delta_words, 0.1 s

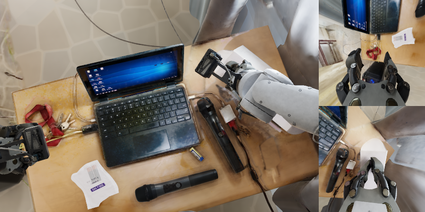R 201 940 340, -14 84 53, 53 -39 75, 0. L -289 828 125, 42 79 45, 25 38 -89, 62. Camera 1104, 0 97 25, 100 0 0

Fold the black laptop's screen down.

R left 8 down 15 near 7 tipnear 1 cw 2 tipleft 2 L right 0 tipaway 0 close 1
